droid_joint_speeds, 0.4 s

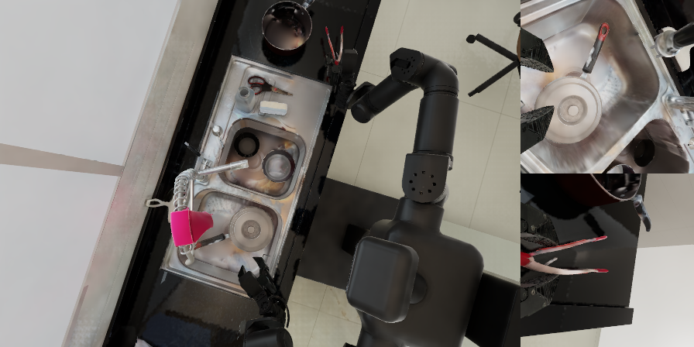R joints -61 -82 128 -106 -131 -62 -48, 250 -692 256, 21 -78 -59, -97 -26 0, 36. L joints 2 52 -15 -137 74 70 29, 335 161 286, 43 -31 -85, -58 -82 0, 46. Camera 374 -100 1532, 2 -5 -100, -95 -30 0

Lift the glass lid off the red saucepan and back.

[0.42, 0.16, -0.36, 0.22, -0.18, -0.03, 0.16, 0.62, -0.04, 0.05, -0.06, 0.01, 0.05, -0.06, 0.04, 0.51]
